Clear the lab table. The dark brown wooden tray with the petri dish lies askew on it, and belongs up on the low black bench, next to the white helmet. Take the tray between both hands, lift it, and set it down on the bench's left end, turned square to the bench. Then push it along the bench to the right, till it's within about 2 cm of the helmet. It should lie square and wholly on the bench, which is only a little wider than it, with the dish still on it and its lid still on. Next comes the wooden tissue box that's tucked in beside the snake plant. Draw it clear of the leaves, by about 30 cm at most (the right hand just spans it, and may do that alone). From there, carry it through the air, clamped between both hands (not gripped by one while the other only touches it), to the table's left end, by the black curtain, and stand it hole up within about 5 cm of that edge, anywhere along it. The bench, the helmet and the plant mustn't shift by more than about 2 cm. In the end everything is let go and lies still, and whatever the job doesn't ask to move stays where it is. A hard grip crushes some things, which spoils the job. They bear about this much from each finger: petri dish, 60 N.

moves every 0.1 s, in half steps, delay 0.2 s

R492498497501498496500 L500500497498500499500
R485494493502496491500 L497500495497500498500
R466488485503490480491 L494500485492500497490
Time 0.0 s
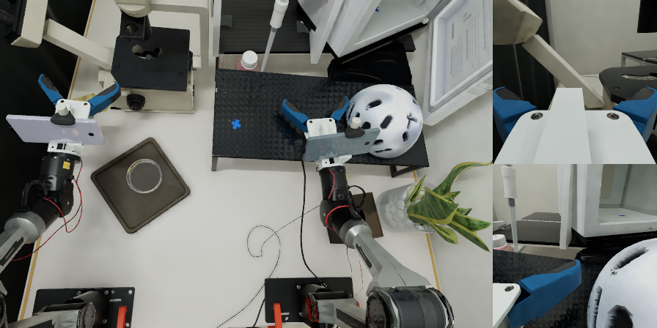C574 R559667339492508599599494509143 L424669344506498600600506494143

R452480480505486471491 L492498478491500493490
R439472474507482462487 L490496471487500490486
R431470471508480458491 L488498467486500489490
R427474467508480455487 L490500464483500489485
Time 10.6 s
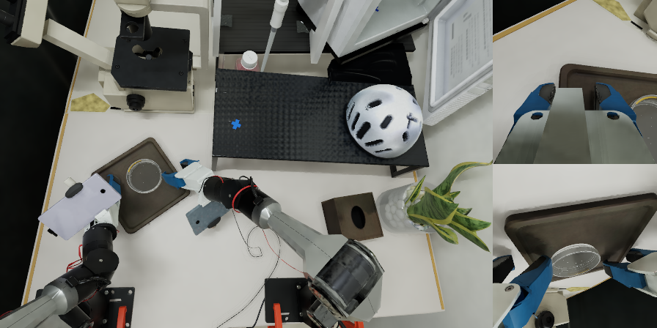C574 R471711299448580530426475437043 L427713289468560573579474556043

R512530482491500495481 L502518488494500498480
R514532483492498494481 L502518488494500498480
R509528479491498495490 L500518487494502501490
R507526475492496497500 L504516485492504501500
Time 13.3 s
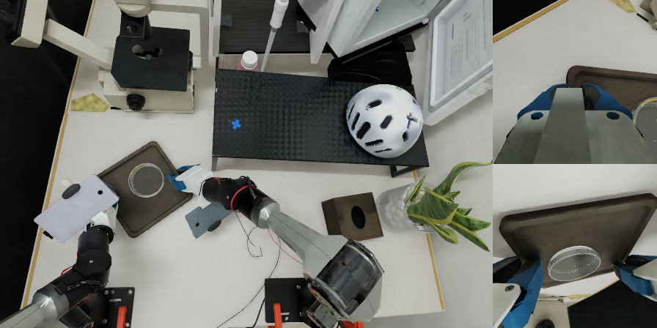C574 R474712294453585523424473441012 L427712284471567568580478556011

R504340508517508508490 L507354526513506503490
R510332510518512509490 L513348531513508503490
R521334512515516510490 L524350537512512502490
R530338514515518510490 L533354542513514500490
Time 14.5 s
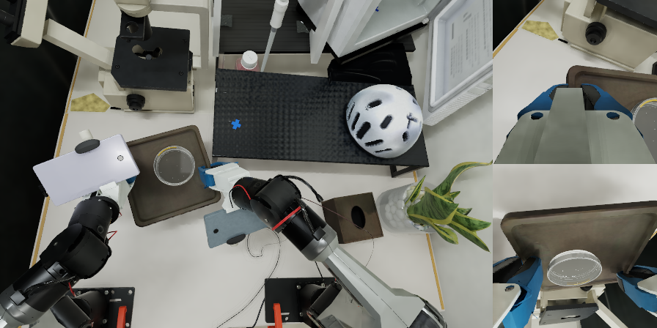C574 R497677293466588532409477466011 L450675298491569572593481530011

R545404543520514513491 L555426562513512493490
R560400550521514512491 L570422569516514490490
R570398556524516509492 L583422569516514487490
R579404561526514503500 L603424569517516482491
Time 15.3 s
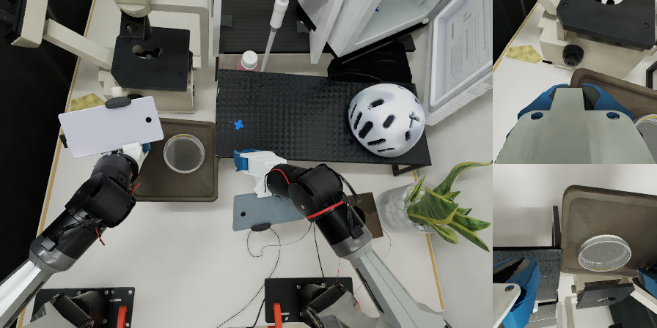C574 R515672301473589537404478482000 L455671312489570571598494521010

R494464513511500506500 L504464511508498496500
R491450518514500508500 L498458512510498497500
R489450520515500510500 L495460509508498499500
R489450520515498510500 L494460511508498499500
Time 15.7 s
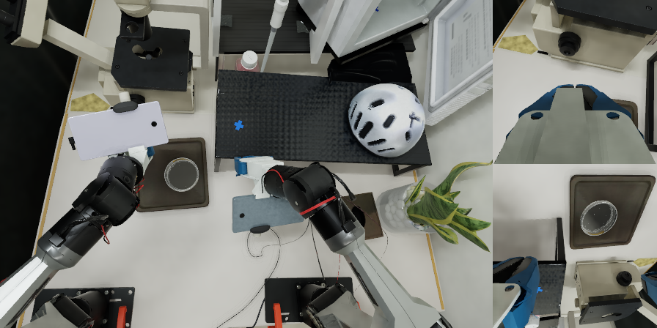C574 R515677298475591532404480482000 L457675310491573568598493521000

R489450520515498510500 L494460511508498499500
R489452520514498508500 L492468507507498501500
R488458516512500507500 L492478501
R490472513509500505500 L488486498
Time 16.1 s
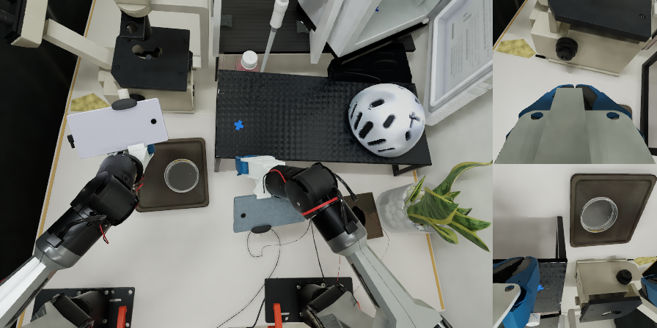C574 R515675298474590534404479481000 L458672312492571570598491520000

R492486507 L491492498
R498496503 L496496499
hold
hold
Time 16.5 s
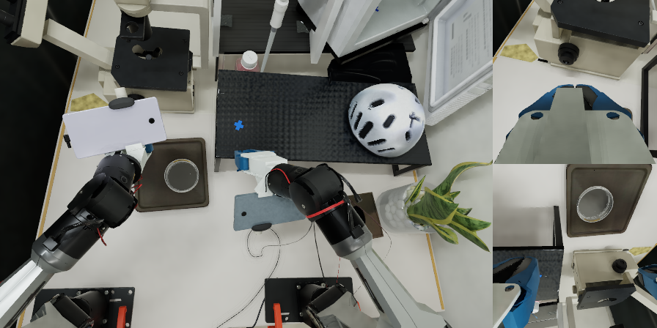C574 R514671300472588537404478481000 L457670312490570571597492521000

hold
L498502499499494494514
L498506496499488492506
L496512492498478483500
L494518488497470475500
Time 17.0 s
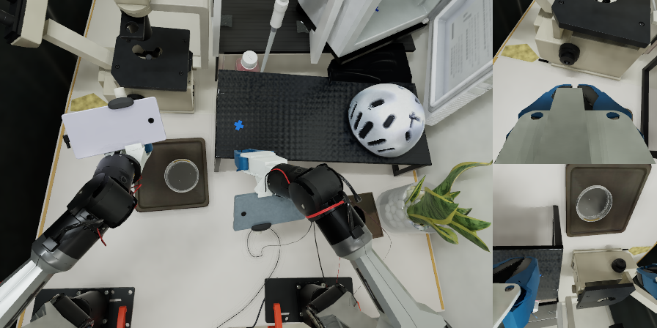C574 R514671300472588537404478481000 L456670312490570571597491523008

L494522485497464472505
L494528482495462471506
L492532481494460469506
L493532479495460468500
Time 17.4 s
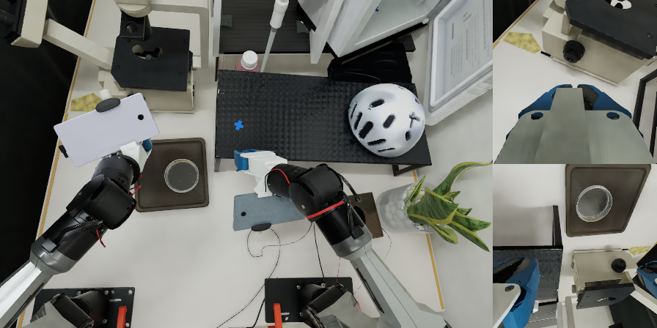C574 R514671300472588537404478481000 L456671311487571569589478539006

L493532479495460468500
L491532480495458468500
L491532480495458468506
L491532480495458468506
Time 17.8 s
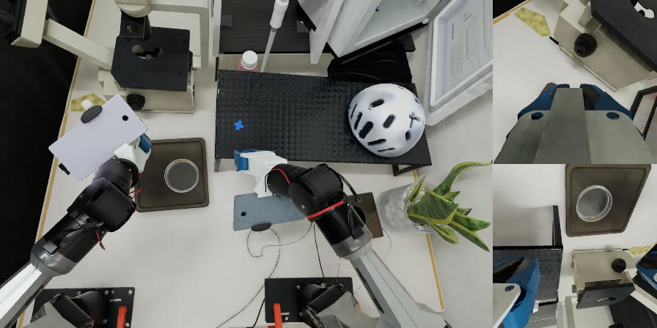C574 R514671300472588537404478481000 L455674308485574566574464557009

L491532480495458468506
L491530480497458469500
L493530479497458469500
L493530479496458466500
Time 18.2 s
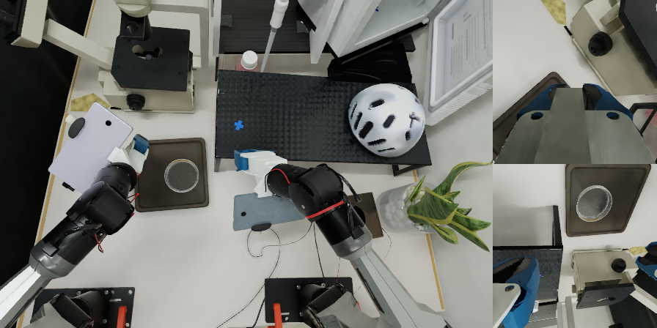C574 R514671300472588537404478481000 L454678306483577562553454571017

L493530479496458466506
L495530481496460466506
L497530485496460466505
L500528484496460466500
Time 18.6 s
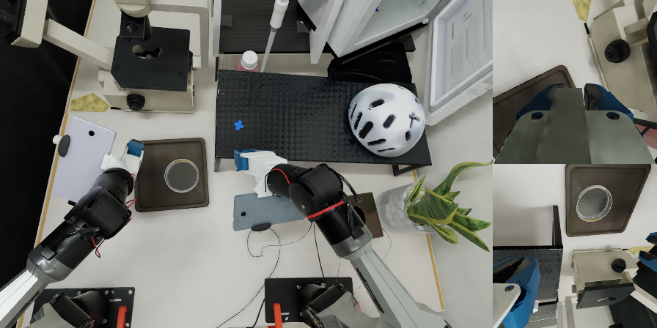C574 R514671300472588537404478481000 L452681303482580557528448581023

L501528486499460466500
L501526486499460466500
L501526486499460466506
L503526487499460466506
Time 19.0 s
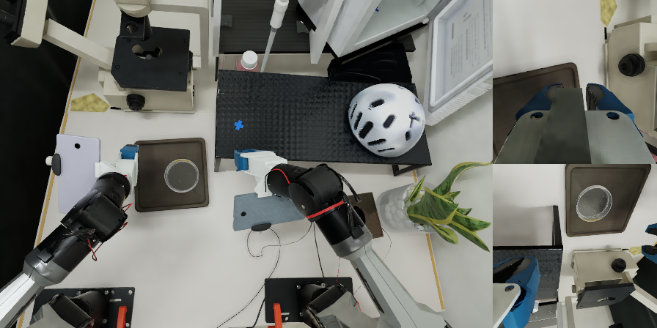C574 R514671300472588537404478481000 L451684300483583553501447584025

L503526487497460465506
L503526487497458465500
L501526486497458465505
L501526486499458466500
